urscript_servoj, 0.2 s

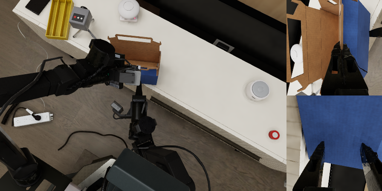R joints 55 147 -88 -76 -28 -110, 428 147 77, 85 48 -22, 19 10 98, 50. L joints -21 86 -68 1 0 61, 442 184 206, 61 -35 -71, -79 -35 -50, 2. Camera 277 43 869, 15 9 -98, 51 -86 0
servoj([0.9621, 2.5687, -1.5401, -1.3301, -0.4922, -1.9190]) # right
rq_move(129) # right
servoj([-0.3724, 1.5076, -1.1862, 0.0161, -0.0064, 1.0595]) # left
rq_move(249) # left

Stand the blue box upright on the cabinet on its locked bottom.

servoj([0.9530, 2.5991, -1.5950, -1.3356, -0.4631, -1.9230]) # right
rq_move(128) # right
rq_move(255) # left
